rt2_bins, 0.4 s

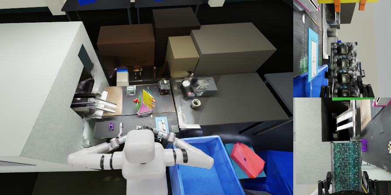R 293 -21 148, 42 91 0, -1 0 -100, 69. L 278 20 148, 41 -91 -1, 1 0 100, 52. Camera -110 -30 1330, 53 -2 -85, -6 -100 -2

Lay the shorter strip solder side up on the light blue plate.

0 131 136 128 128 128 128 2 128 128 128 128 128 128 214
